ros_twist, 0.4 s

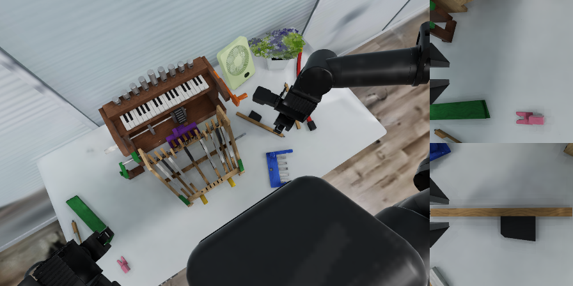R 311 -337 52, 1 0 -100, 50 -87 0, 21. L 285 310 152, 32 -12 -94, -15 97 -17, 15. Camera 163 28 848, 26 -16 -95, -52 -85 0

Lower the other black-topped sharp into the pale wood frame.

right_twist: {linear: {x: 0.000, y: 0.001, z: -0.044}, angular: {x: 0.00, y: 0.00, z: 0.00}}
right_gripper: {position: 0.020}
left_twist: {linear: {x: 0.000, y: 0.000, z: 0.000}, angular: {x: 0.00, y: 0.00, z: 0.00}}
left_gripper: {position: 0.014}
